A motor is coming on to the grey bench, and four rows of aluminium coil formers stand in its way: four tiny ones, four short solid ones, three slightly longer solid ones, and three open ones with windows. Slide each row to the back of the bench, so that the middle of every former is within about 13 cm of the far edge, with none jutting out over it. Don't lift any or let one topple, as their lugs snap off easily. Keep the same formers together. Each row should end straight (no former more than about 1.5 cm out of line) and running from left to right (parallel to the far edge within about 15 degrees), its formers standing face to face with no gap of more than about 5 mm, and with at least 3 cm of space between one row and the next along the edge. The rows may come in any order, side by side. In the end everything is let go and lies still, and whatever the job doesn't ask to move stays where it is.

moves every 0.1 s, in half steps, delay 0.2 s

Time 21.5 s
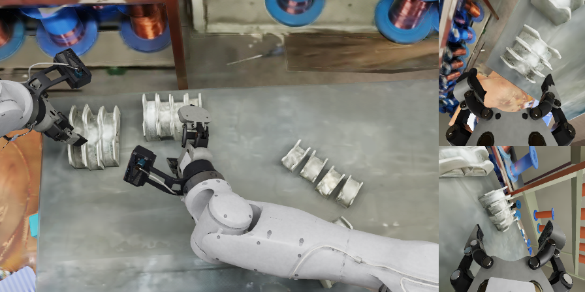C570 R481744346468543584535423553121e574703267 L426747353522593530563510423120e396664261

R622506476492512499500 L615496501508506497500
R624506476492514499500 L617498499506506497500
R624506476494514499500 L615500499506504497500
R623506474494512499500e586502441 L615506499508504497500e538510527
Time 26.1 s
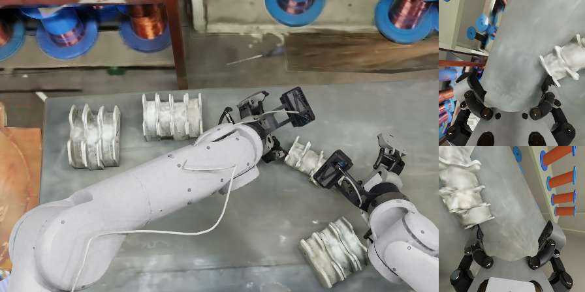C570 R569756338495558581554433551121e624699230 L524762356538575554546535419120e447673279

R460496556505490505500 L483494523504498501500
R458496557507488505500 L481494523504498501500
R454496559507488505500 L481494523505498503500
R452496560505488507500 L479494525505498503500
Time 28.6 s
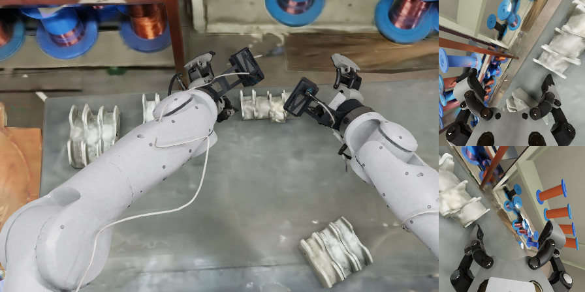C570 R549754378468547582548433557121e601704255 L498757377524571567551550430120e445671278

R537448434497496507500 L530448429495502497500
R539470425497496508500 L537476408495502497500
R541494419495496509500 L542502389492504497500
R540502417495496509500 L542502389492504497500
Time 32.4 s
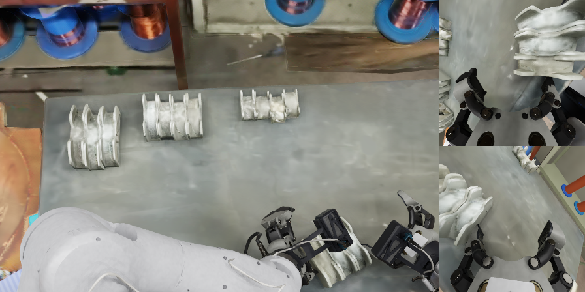C570 R572759307443546568556460573121e632695197 L535762295532581549549531418120e456657272

R495500523 L513484545512502496500
R497496535498500500500 L514482556514500496500
R496496539498502500500 L515482560514500496500
R494496543 L515482562516502496500
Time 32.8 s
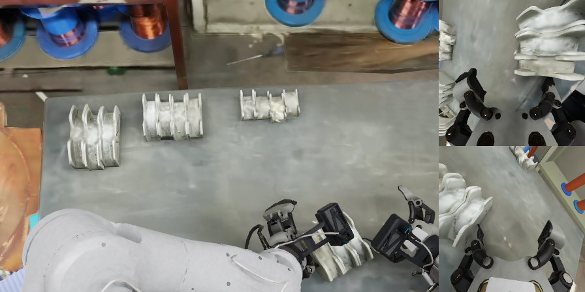C570 R573759311445547569557461572120e632696200 L536761300532580551547533418121e458656271

R494496543500500502500 L516484564516502496500
R495496545498500500500 L518484564515502494500
R495496547498500500500 L518482566515504494500
R493494550500500500500 L518484566516504496500
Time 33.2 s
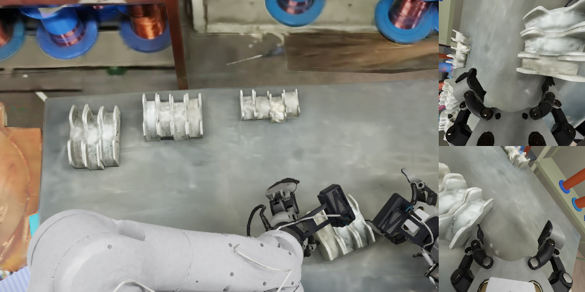C570 R576759320447548570559460571120e631697206 L538760311534575557547540421121e459656271

R493496550500502500500 L518482568516504496500
R493496552498502500500 L520484568516504496500e499524510
R492494554 L519482572516504496500e498528512
R490494556498500500500 L519484572515504494500
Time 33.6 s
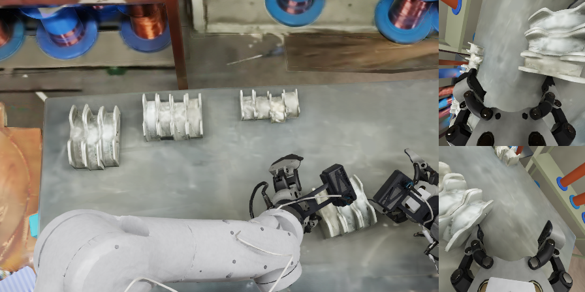C570 R578759330451549572560460569120e630699214 L540758323537569563545546423121e461659271

R490494556498502500500 L519482574516504496500
R490494556500502500500 L521484572516506496500
R490494558500500500500 L522484569518506495500
R488494558498500502500 L520486570518506495500
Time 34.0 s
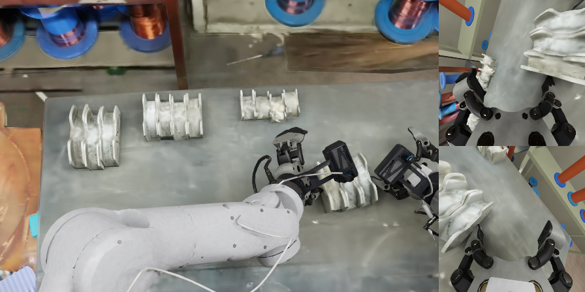C570 R581760341455551573562460567120e627700223 L542757337539562568543553427121e461664273

R490492558498502502500 L522488567516508496500e501544510
R490492558500502500500 L524488567516508496500e501548510
R489492560500500500500 L522490566513506494500
R488492558498502500500 L522490564514506496500
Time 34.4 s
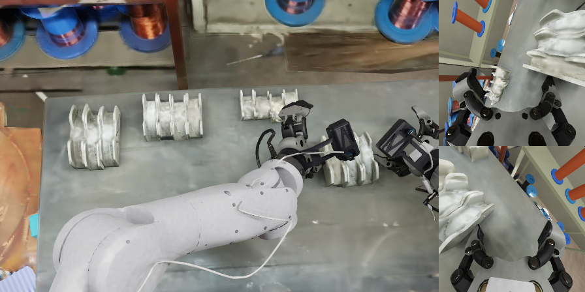C570 R584760353458553574565459565120e623701232 L545755351544554572540560431121e463671274

R488492558e465516548 L523490559514508498500
R485490547500500502500e469516539 L521492545512506496500
R483492537 L517494534508506497500
R487496520 L510500515504504497500
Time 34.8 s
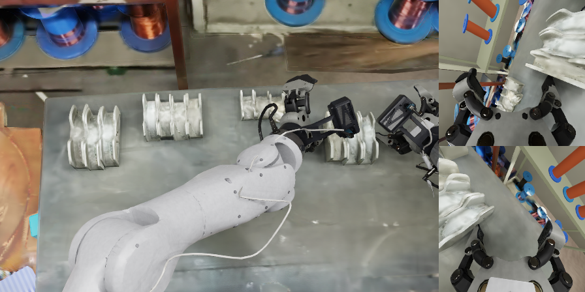C570 R587759364462554575566459563120e617703240 L547754364547547575538566435121e466680275

R490496512 L503502504
R501496506 L491504495
R511498504 L481504495
R511498504 L482500499
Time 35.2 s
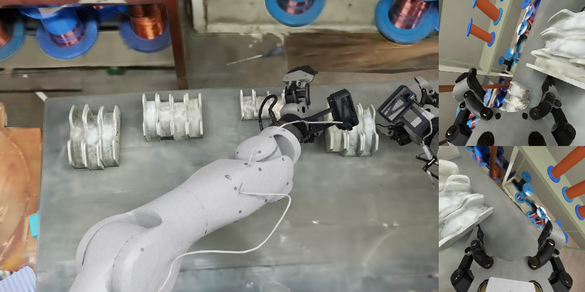C570 R587759367461554575566460563120e614704244 L548754367549544575537567436121e467683275

R507500503 L491494505
L498496502
L498498502
L499498504
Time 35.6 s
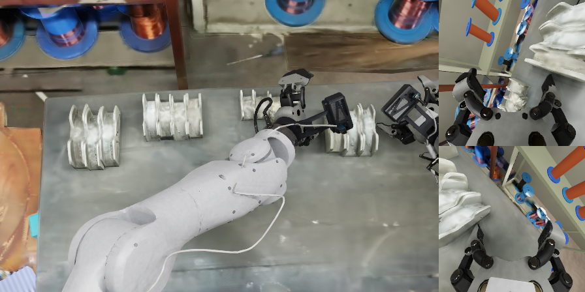C570 R589759368460553575566460564120e614704244 L546755366549544575537567436121e465682275

L499496504
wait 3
R501478494 L497480494
R501458490 L494460489
R503428481 L491430477
R506412473 L485414470
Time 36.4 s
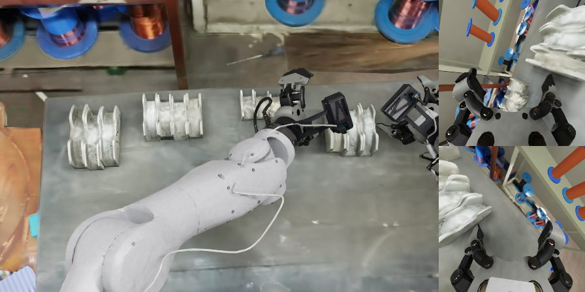C570 R588757367460554574566460564120e615703243 L545752366549544575537567436121e463679275

R509424450 L478424445
R510446434 L468446424
R514476417 L463478402
R515488413 L460492397e448454490
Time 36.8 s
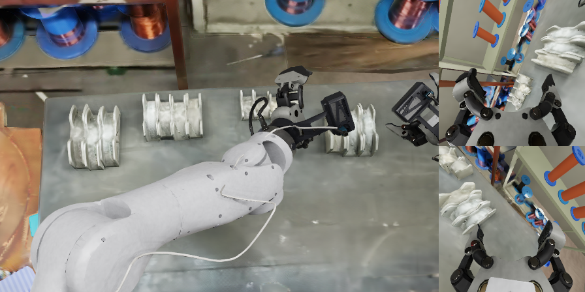C570 R589743360460554574565460564120e622698234 L541738357549543576538567437121e457664274

R515498409 L462502392e450464491
R515502409 L462502394
R513504411 L463502400
R514502417 L464502406
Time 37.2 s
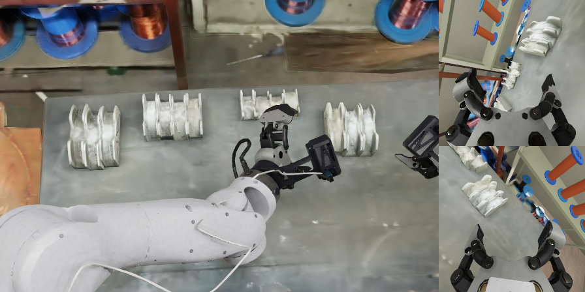C570 R590741343460553575565459564120e629696218 L533736337549543576538567437121e447654272

R511502436 L473502427
R509502452 L480502444
R504502475 L488500473
R505500491 L497500490
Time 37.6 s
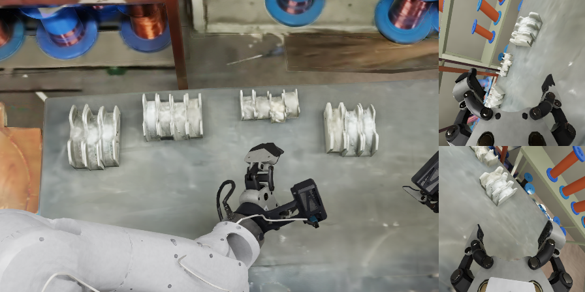C570 R592741328460553575566460564120e632694205 L527736321549544575538567436121e443649270

hold
hold
hold
hold
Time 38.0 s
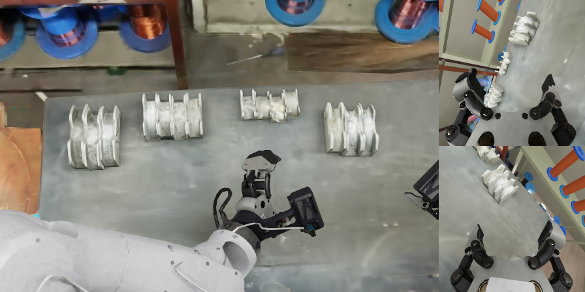C570 R593741326460553575566460564120e632694202 L526736318549544575537567436121e442648270

hold
hold
hold
hold
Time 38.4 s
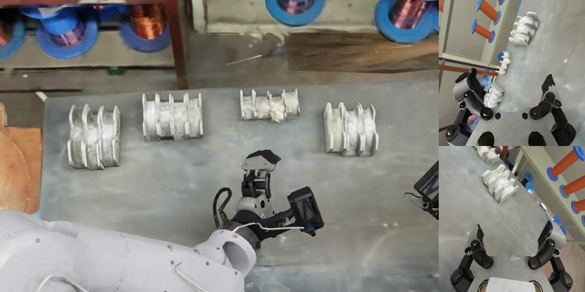C570 R593741326460553575566460564120e632694202 L526736318549544575537567436121e442648270

hold
hold
hold
hold
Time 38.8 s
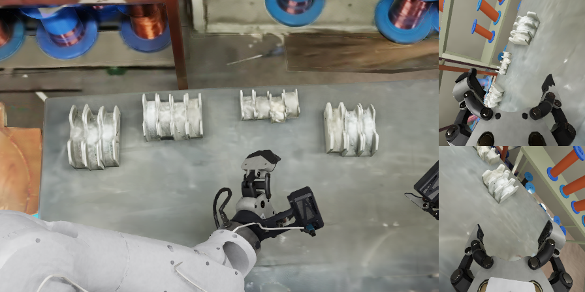C570 R593741326460553575566460564120e632694202 L526736318549544575537567436121e442648270

hold
hold
hold
hold
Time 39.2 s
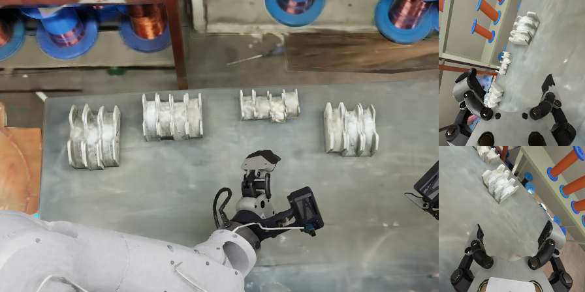C570 R593741326460553575566460564120e632694202 L526736318549544575537567436121e442648270

done
